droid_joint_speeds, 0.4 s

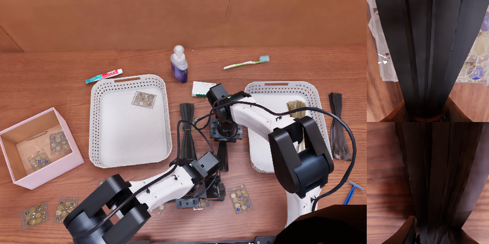R joints 25 122 82 -50 0 29, 353 -89 13, 0 0 -100, -8 -100 0, 23. L joints -51 99 49 -40 0 36, 166 44 13, 0 0 -100, -100 -5 0, 24. Camera 6 58 896, 42 -1 -91, -3 -100 0

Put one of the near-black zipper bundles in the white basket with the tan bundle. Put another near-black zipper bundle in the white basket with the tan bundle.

[0.00, -0.04, 0.06, -0.06, 0.00, 0.00, 1.00, -0.01, -0.06, 0.06, -0.09, 0.00, 0.00, 1.00]
